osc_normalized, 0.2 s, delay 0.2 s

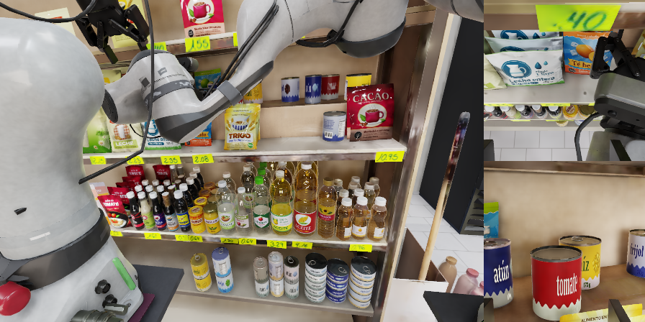R 518 218 179, 94 -33 -6, -33 -94 0, 88. L 345 362 288, 46 -1 -89, 0 -100 1, 88. Camera -195 -13 242, 90 21 -38, 18 -98 -10

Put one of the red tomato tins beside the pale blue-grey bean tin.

[-0.003, 0.001, 0.004, 0.000, 0.000, 0.000, -0.99, 0.000, 0.000, 0.000, 0.000, 0.000, 0.000, -1.00]
